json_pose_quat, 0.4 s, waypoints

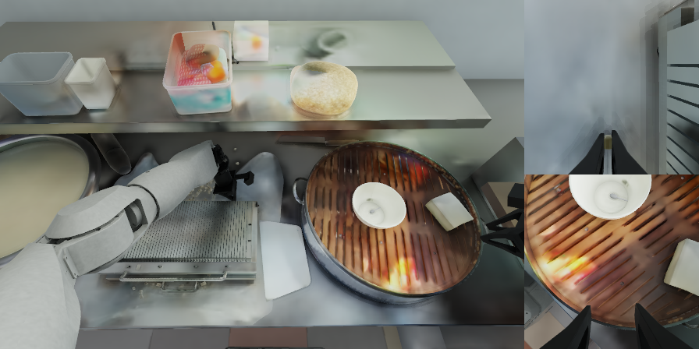R 379 -437 315, 36 36 -86, 70 -71 -1, 35. L 634 169 14, -21 -26 -94, -98 6 20, 6. Base. Camera 161 58 849, 57 0 -82, 1 -100 0
{"right": {"position": [0.379, -0.437, 0.315], "rotation": [0.103, -0.894, -0.364, -0.241], "gripper": 0.035}, "left": {"position": [0.634, 0.169, 0.014], "rotation": [0.168, 0.685, -0.708, 0.020], "gripper": 0.006}, "base": [0.000, 0.000, 0.000]}

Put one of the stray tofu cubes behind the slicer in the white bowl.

{"right": {"gripper": 0.036}, "left": {"position": [0.620, 0.170, 0.026], "rotation": [0.144, 0.683, -0.716, 0.003], "gripper": 0.005}}
